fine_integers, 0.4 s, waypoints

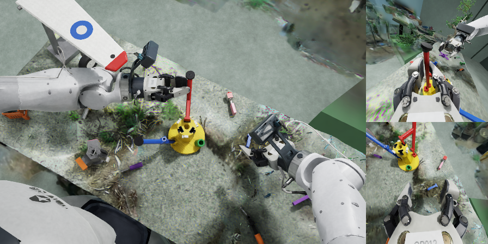R 491 -245 120, 26 77 -58, 95 -32 -1, 74. L 526 -33 148, 46 -89 7, -84 -40 38, 11. Camera 176 -213 956, 30 17 -94, 48 -88 0
49085,-24479,12030,-19493,-13864,-10058,7414,52556,-3344,14843,15477,-5703,13059,1126

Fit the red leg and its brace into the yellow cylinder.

49076,-24478,12019,-19497,-13883,-10042,7504,52594,-3391,14532,15495,-5717,13046,0
